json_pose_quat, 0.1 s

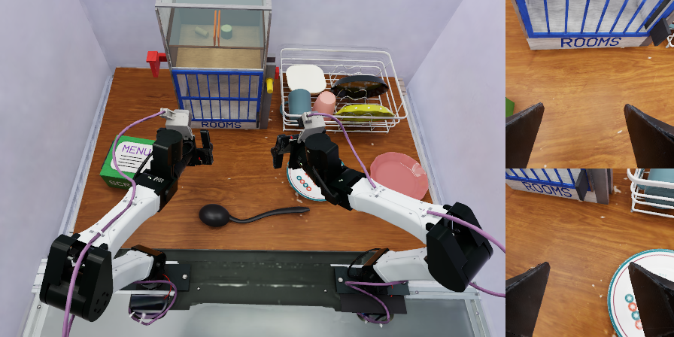R 334 -60 163, 85 36 -37, 33 -93 -16, 86. L 343 202 145, 90 -20 -38, -14 -97 18, 86. Camera -168 68 934, 49 -3 -87, 1 -100 5
{"right": {"position": [0.334, -0.060, 0.163], "rotation": [0.160, -0.823, -0.094, -0.537], "gripper": 0.086}, "left": {"position": [0.343, 0.202, 0.145], "rotation": [0.115, 0.831, -0.012, 0.544], "gripper": 0.086}}

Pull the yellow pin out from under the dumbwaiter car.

{"right": {"position": [0.344, -0.057, 0.184], "rotation": [0.150, -0.792, -0.082, -0.586], "gripper": 0.046}, "left": {"position": [0.347, 0.204, 0.164], "rotation": [0.117, 0.806, -0.026, 0.580], "gripper": 0.046}}
